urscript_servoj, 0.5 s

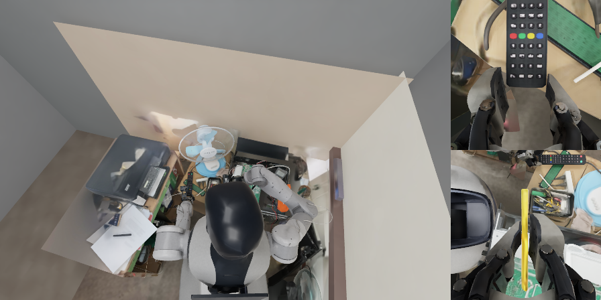R joints -43 -48 38 -114 -18 -32 69, 352 -3 231, 3 70 -72, 100 2 6, 7. L joints 93 -90 -92 -58 88 0 -12, 426 296 -154, 70 6 -71, 7 -100 -1, 43. Camera -111 16 1399, 53 -1 -85, -1 -100 0
servoj([-0.7506, -0.8303, 0.6550, -1.9968, -0.3070, -0.5524, 1.2064]) # right
rq_move(242) # right
servoj([1.6182, -1.5646, -1.5972, -1.0052, 1.5290, -0.0076, -0.2121]) # left
rq_move(168) # left

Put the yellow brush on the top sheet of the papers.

servoj([-0.7504, -0.8284, 0.6547, -1.9965, -0.3070, -0.5524, 1.2041]) # right
rq_move(255) # right
servoj([1.5943, -1.5628, -1.5973, -0.9511, 1.5292, -0.0113, -0.1827]) # left
rq_move(190) # left
